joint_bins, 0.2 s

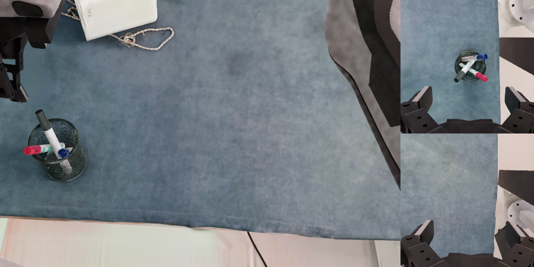R joints 1 -42 -1 -152 0 112 44, 333 -247 321, 2 0 -100, -100 -2 -2, 85. L joints -1 -41 -1 -154 -1 112 45, 325 241 303, -2 0 -100, -100 1 2, 85. Camera -55 -50 916, 45 6 -89, 13 -99 0

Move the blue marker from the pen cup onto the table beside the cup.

128 128 128 128 128 128 128 255 126 133 132 128 126 129 142 237
